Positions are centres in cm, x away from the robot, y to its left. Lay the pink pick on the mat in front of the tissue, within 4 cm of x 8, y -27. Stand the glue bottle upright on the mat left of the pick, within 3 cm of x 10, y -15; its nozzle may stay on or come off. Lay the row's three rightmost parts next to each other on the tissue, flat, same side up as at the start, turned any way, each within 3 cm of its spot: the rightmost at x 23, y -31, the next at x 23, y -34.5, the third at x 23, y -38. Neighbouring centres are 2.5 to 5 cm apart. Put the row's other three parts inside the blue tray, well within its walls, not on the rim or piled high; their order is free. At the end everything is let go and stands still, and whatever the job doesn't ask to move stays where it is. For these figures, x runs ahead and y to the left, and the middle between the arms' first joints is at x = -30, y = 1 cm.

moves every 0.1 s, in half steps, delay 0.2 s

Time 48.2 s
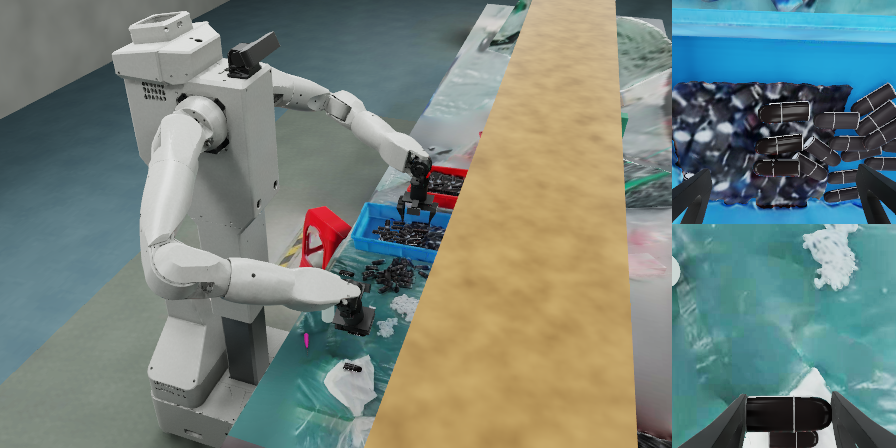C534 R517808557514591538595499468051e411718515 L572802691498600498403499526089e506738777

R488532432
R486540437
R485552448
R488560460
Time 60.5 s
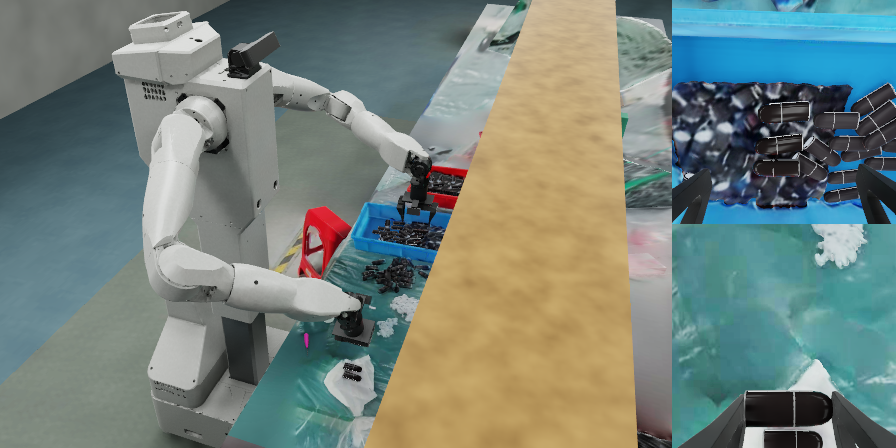C534 R517813553514591538594500467051e411720516 L572802691498600498403499526089e506738777

R478512427
R465526432
R467526431
R474534439
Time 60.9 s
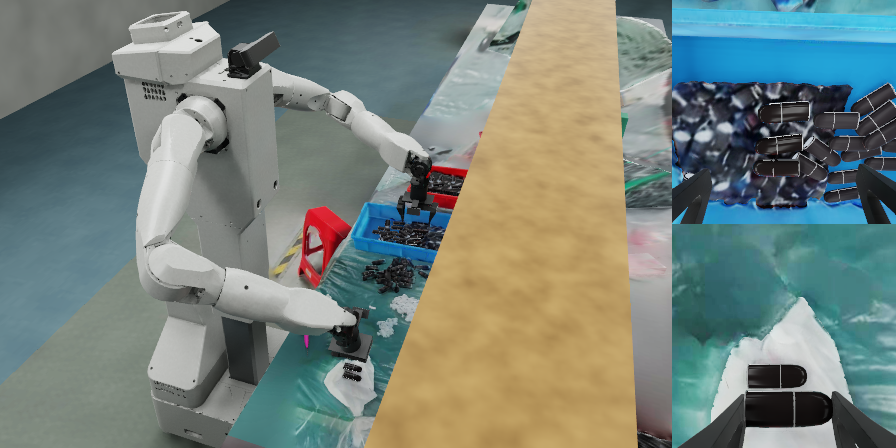C534 R514815539515591538594499467051e407719515 L572802691498600498403499526089e506738777

R477544449
R483548470
R488542490
R499524504502496499515
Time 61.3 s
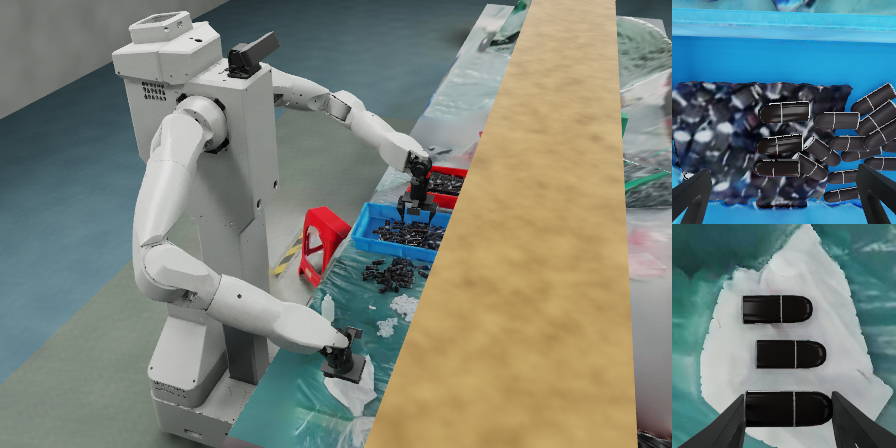C534 R510822528514592537594499465051e406720516 L572802691498600498403499526089e506738777

R503510509502496499515
R503504508500498500514
R501502504
hold
